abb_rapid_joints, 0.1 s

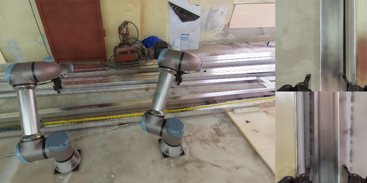R joints 57 -51 82 -121 -91 -119, 667 -599 35, 1 0 -100, -100 5 -1, 61. L joints 93 -51 80 -119 -90 97, 700 504 45, -1 0 -100, 100 -5 -1, 60. Camera -620 -10 1003, 77 -12 -62, -15 -99 0
T_ROB_R: MoveAbsJ [57.2,-50.9,81.9,-121.5,-90.6,-119.2], vmax, fine, tool0;
T_ROB_R: g_MoveTo 60.6;
T_ROB_L: MoveAbsJ [93.0,-51.3,79.9,-118.6,-89.7,96.7], vmax, fine, tool0;
T_ROB_L: g_MoveTo 59.9;

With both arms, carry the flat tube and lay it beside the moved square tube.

T_ROB_R: MoveAbsJ [57.3,-50.2,82.1,-122.1,-90.6,-119.1], vmax, fine, tool0;
T_ROB_R: g_MoveTo 60.0;
T_ROB_L: MoveAbsJ [92.9,-51.1,80.2,-119.0,-89.6,96.7], vmax, fine, tool0;
T_ROB_L: g_MoveTo 60.0;
